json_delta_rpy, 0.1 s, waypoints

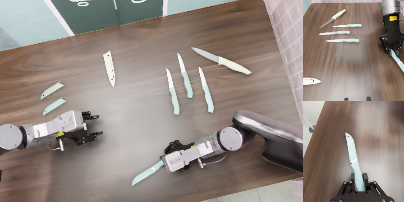R 222 -28 14, -10 70 -70, 99 14 1, 18. L 365 148 77, 2 -70 -71, -100 -3 0, 40. Camera 260 9 951, 15 -4 -99, -23 -97 0

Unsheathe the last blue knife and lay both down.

{"right": {"position": {"x": 0.0, "y": 0.0, "z": 20.0}, "rotation": {"roll": -0.2, "pitch": 0.4, "yaw": -0.3}, "grip": 0.00}, "left": {"position": {"x": -0.3, "y": -0.3, "z": 0.0}, "rotation": {"roll": -0.1, "pitch": 0.0, "yaw": -0.1}}}
